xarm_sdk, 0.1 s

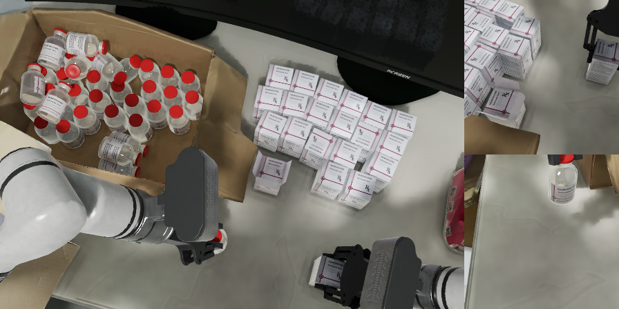R 223 -127 57, 19 54 -82, 94 -34 0, 40. L 276 45 131, -1 -46 -89, -100 3 0, 21. Camera 164 24 882, 30 -1 -96, -5 -100 0
right.set_servo_cartesian([222.6, -126.7, 57.4, -179.9, -34.8, 70.0])
right.set_gripper_position(547)
left.set_servo_cartesian([276.5, 45.4, 131.3, -180.0, -27.5, -91.9])
left.set_gripper_position(286)

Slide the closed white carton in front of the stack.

right.set_servo_cartesian([222.6, -126.8, 57.3, -180.0, -34.7, 70.0])
right.set_gripper_position(487)
left.set_servo_cartesian([260.7, 35.0, 92.1, -180.3, -28.2, -91.4])
left.set_gripper_position(229)
